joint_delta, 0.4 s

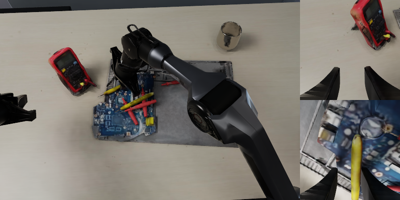R joints 44 144 -122 11 62 99, 411 67 28, 8 23 -97, -90 -40 -17, 28. L joints 19 61 -34 -51 38 67, 286 311 166, 72 -14 -68, -19 -98 0, 29. Camera -18 -3 715, 46 -2 -89, -4 -100 0

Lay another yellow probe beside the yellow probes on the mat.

R503516486499517502501 L500500500500500500501
